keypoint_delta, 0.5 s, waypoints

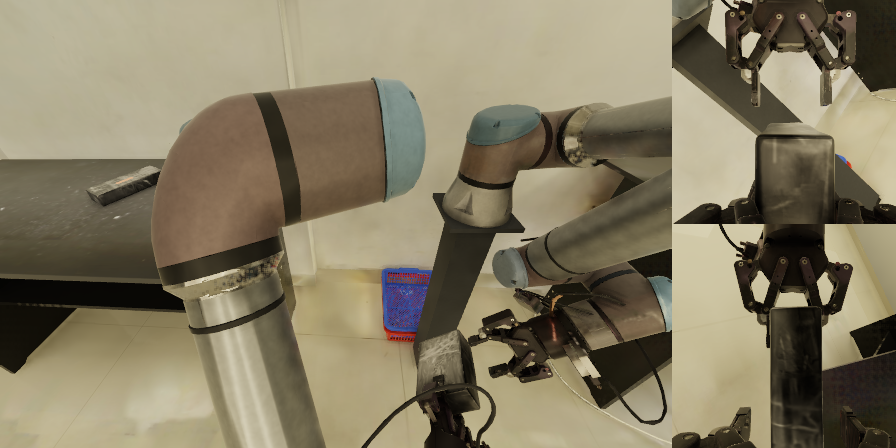R 284 563 285, -77 64 5, -55 -69 48, 73. L 201 591 230, 34 34 88, 54 69 -48, 49. Camera 1115, -2 59 81, 100 3 0

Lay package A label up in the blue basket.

R455535502502503498498497503 L500500500479472518521526481
